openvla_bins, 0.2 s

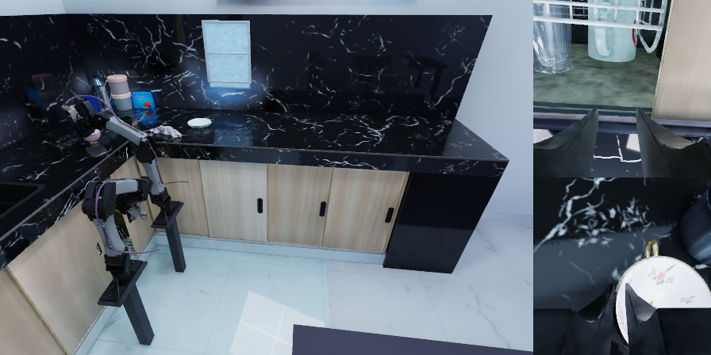R -976 -227 1487, -83 9 56, 38 -65 66, 10. L -769 106 1368, -91 27 33, -12 58 -80, 36. Camera 649, 0 -85 -52

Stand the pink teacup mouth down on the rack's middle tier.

130 127 126 129 127 131 0 132 127 126 128 128 128 107
